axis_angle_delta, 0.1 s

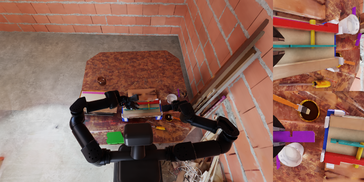R 395 -318 193, 37 -2 -93, 92 16 36, 20. L 427 -14 131, 1 -64 -77, -100 -2 1, 18. Camera -90 4 1328, 49 -1 -87, -4 -100 -1

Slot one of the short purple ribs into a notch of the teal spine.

right position: 3.4 6.5 4.2; rotation: -0.33 -0.44 0.84 20.9; gripper: 0.0
left position: 0.0 0.0 0.0; rotation: -0.07 -0.45 -0.89 0.1; gripper: 2.0
